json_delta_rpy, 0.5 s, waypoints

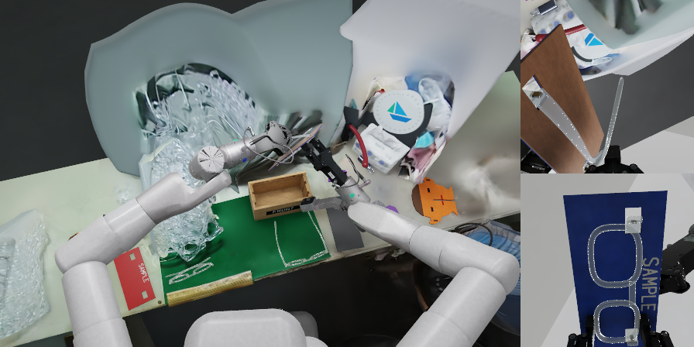R 554 -167 305, 67 62 41, -72 43 54, 46. L 579 -124 327, 46 -84 -31, 87 34 36, 0. Camera 73 -12 1133, 44 -2 -90, -6 -100 -1

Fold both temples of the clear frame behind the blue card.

{"right": {"position": {"x": 0.2, "y": -0.2, "z": 0.0}, "grip": 0.01}, "left": {"position": {"x": -6.1, "y": 2.2, "z": -11.0}, "rotation": {"roll": 0.0, "pitch": -0.2, "yaw": 0.2}}}
